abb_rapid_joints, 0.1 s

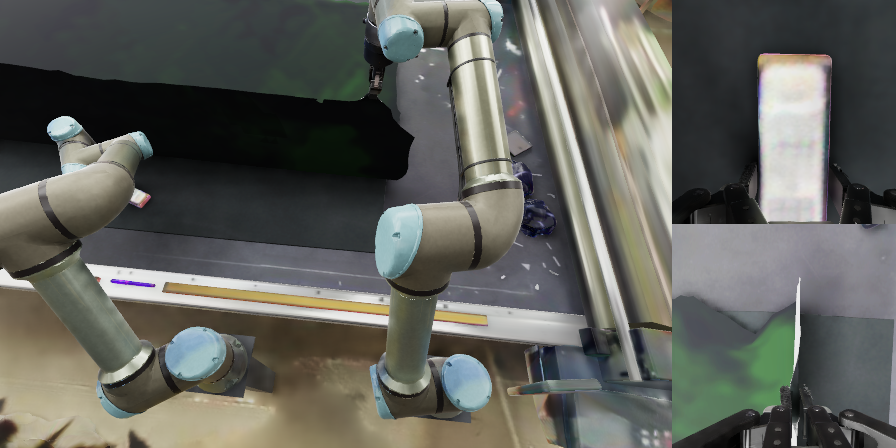R joints 101 -60 42 -76 -91 -79, 662 -44 405, 6 1 -100, -100 -2 -6, 9. L joints 122 -52 87 -125 -91 -38, 515 773 16, 0 -1 -100, -94 34 -1, 60. Camera -85 -3 1070, 46 2 -89, 10 -99 2
T_ROB_R: MoveAbsJ [100.8,-60.5,42.0,-75.8,-90.5,-79.3], vmax, fine, tool0;
T_ROB_R: g_MoveTo 9.4;
T_ROB_L: MoveAbsJ [121.6,-52.3,86.8,-125.3,-90.6,-37.9], vmax, fine, tool0;
T_ROB_L: g_MoveTo 59.9;

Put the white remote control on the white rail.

T_ROB_R: g_MoveTo 0.0;
T_ROB_L: MoveAbsJ [121.6,-52.6,86.8,-125.0,-90.6,-37.9], vmax, fine, tool0;
T_ROB_L: g_MoveTo 19.0;
